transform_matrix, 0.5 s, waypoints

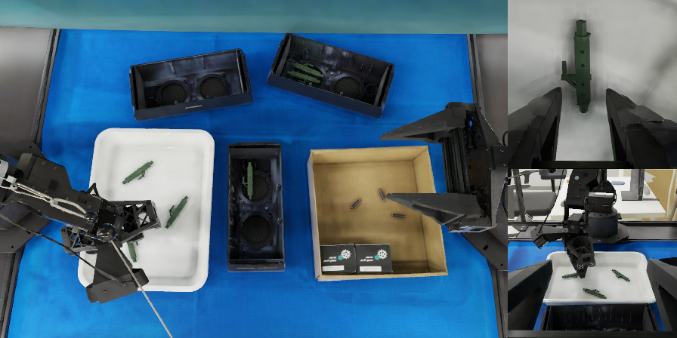R -6 -175 304, -2 100 1, 100 2 -1, 69. L -58 233 17, 0 2 -100, -35 94 1, 30. Camera -169 -19 823, 29 3 -96, 4 -100 -2
right matrix: 0.007 1.000 -0.018 -0.006 -0.006 0.018 1.000 -0.175 1.000 -0.007 0.006 0.304; gripper: 0.069
left matrix: -0.937 -0.348 0.002 -0.058 -0.348 0.937 0.015 0.233 -0.007 0.013 -1.000 0.017; gripper: 0.030

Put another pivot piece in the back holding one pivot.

right matrix: 0.007 1.000 -0.018 -0.006 -0.007 0.018 1.000 -0.176 1.000 -0.007 0.008 0.304
left matrix: -0.935 -0.355 0.002 -0.057 -0.355 0.935 0.017 0.233 -0.008 0.015 -1.000 0.017; gripper: 0.002
